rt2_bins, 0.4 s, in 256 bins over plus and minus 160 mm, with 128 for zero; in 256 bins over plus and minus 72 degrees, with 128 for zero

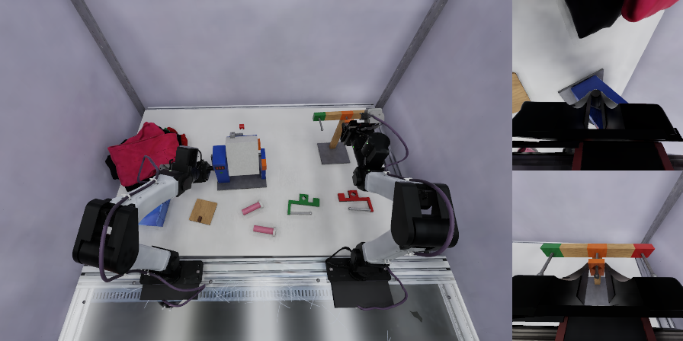R 458 -315 206, 100 4 1, 4 -100 0, 30. L 359 212 87, 64 3 -77, 77 4 64, 18. Camera -114 14 860, 51 1 -86, -1 -100 -2

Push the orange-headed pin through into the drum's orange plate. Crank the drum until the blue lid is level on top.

0 126 128 130 128 127 128 255 148 129 126 128 130 128 255
